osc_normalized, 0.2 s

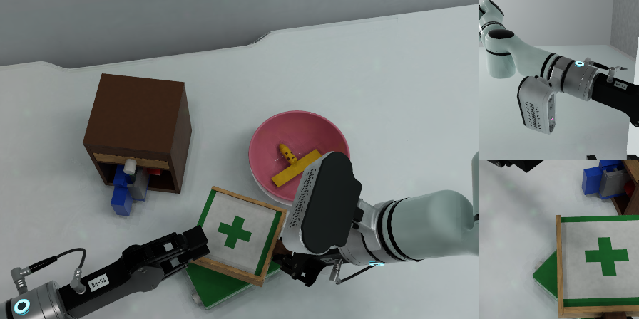R 289 -94 110, 24 43 -87, 87 -50 0, 18. L 276 15 241, 28 -96 0, 0 0 -100, 30. Camera 96 1 806, 42 -8 -90, -18 -98 0

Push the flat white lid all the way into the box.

[-0.056, 0.054, -0.089, 0.001, -0.005, -0.208, 1.00, 0.000, 0.000, 0.000, 0.000, 0.000, 0.000, 0.03]
